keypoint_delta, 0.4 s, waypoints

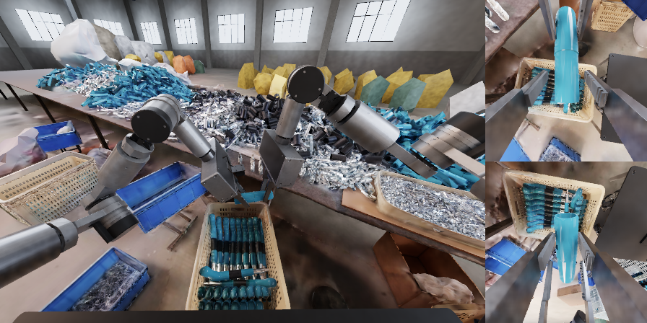R 67 353 352, -17 98 -4, 17 -1 -99, 29. L 7 358 342, 49 87 8, 17 0 -99, 49. Base. Camera 449, 0 56 83, 100 -1 0

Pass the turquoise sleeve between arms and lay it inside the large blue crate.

R500500500505499472495500529 L500504500501500505502500496
